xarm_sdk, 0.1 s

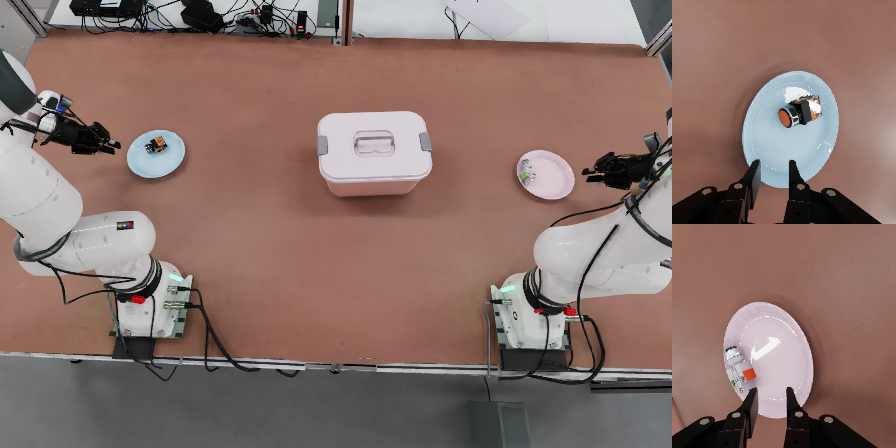R 355 -737 111, 31 48 -82, -43 -69 -57, 28. L 395 702 110, 20 -52 -83, 29 -77 56, 28. Camera -271 25 1118, 40 -1 -92, 3 -100 2
right.set_servo_cartesian([354.8, -736.8, 111.0, -144.9, -0.2, -32.2])
right.set_gripper_position(270)
left.set_servo_cartesian([394.8, 701.5, 110.3, 146.0, 0.2, 20.7])
left.set_gripper_position(270)

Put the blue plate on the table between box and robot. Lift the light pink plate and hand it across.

right.set_servo_cartesian([350.1, -752.3, 89.4, -142.5, -0.1, -33.0])
right.set_gripper_position(265)
left.set_servo_cartesian([395.2, 718.2, 88.1, 143.0, 0.0, 21.3])
left.set_gripper_position(269)
